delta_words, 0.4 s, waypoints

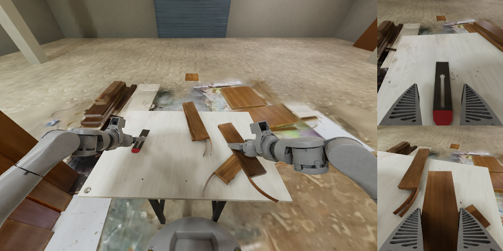R 240 520 449, -17 69 70, 97 -1 25, 85. L -305 571 536, 9 71 70, 99 0 -12, 103. Base. Camera 629, 0 67 75, 100 1 0

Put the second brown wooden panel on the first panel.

R right 10 down 55 near 24 tipnear 1 close 40 L right 0 tipaway 0 open 2 B500500499
